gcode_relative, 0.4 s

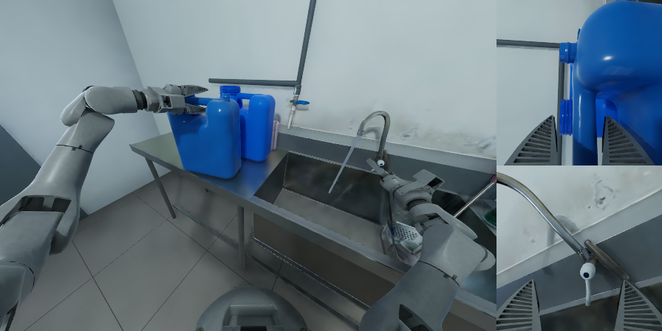R 593 -606 442, 97 -26 -3, -24 -86 -45, 119. L 723 213 710, 77 -62 -10, -10 4 -99, 71. Base. Camera 47 24 806, 84 -1 -55, 0 -100 1

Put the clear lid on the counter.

T1 G91 G1 X0.0 Y0.0 Z0.0 A0.0 B0.0 C0.0 S120.0
T2 G91 G1 X-17.2 Y14.3 Z2.2 A0.0 B0.0 C0.0 S71.9
